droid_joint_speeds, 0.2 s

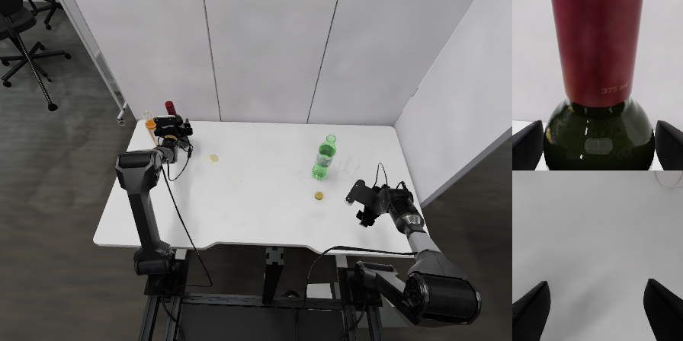R joints -5 63 -32 -5 43 -59, 219 -329 130, 35 -3 -94, 78 -53 32, 70. L joints 6 123 -66 0 -39 0, 566 377 126, 96 12 -25, 12 -99 -1, 82. Camera -186 9 937, 55 3 -84, 5 -100 0

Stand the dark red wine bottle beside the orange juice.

[0.00, 0.00, 0.00, 0.00, 0.00, 0.00, 0.30, -0.02, -0.08, 0.13, -0.04, -0.03, 0.04, 0.17]
